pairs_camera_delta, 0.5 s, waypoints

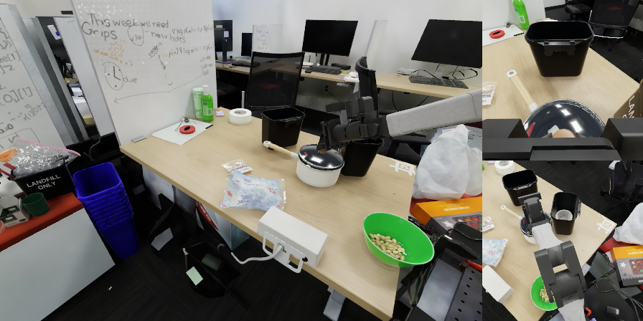R 307 -48 806, -33 -1 94, 92 -20 33, 33. Camera 532, 1 -83 -55

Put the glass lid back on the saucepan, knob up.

position x=+2 y=+11 z=+0 rotation rx=-1.3 ry=-0.4 rz=-0.8 grip=-33
